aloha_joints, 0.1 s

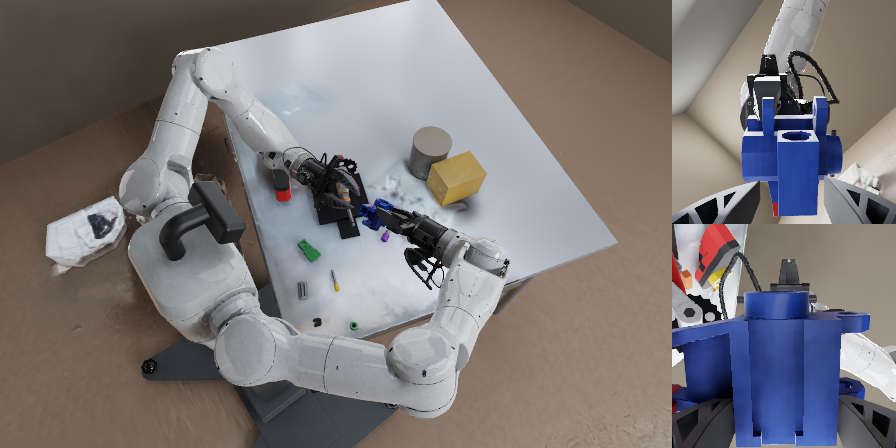R joints 23 -41 -46 -81 -71 -20 -75, 420 -73 324, -21 96 -20, -75 -2 66, 47. L joints -30 -56 78 -109 -5 -55 65, 384 13 291, 19 -97 16, -64 -25 -73, 42. Camera -6 -449 1199, 30 41 -86, 81 -59 0
[-0.519, -0.984, 1.357, -1.896, -0.090, -0.953, 1.127, 0.47, 0.407, -0.724, -0.802, -1.407, -1.242, -0.343, -1.314, 0.52]

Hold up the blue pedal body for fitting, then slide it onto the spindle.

[-0.519, -0.984, 1.357, -1.896, -0.090, -0.952, 1.126, 0.48, 0.405, -0.719, -0.798, -1.411, -1.230, -0.344, -1.318, 0.01]
